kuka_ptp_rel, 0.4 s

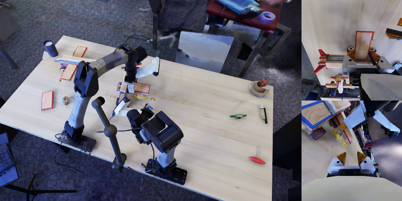R joints 56 92 19 48 52 -41, 303 -61 86, 96 2 -27, 25 -45 86, 51. L joints -24 124 113 -78 2 54, 381 67 98, 0 -4 -100, -98 -19 1, 63. Camera -246 -248 1037, 51 17 -85, 32 -95 0

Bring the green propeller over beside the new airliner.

R: GRIP(51.7)
L: PTP_REL {A1 0.02, A2 -0.09, A3 -0.04, A4 -0.44, A5 -1.05, A6 -0.03}
L: GRIP(53.6)
